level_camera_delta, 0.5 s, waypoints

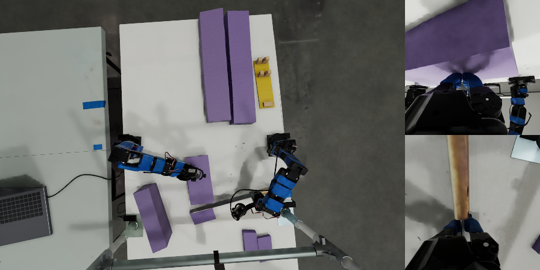R 221 679 -229, -1 100 -1, 28 -1 -96, 2. L -19 648 -107, 69 68 -25, 35 0 94, 0. Camera 717, 0 100 7, 100 0 0

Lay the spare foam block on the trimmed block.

R451504557501441502498 L491413477497506492515
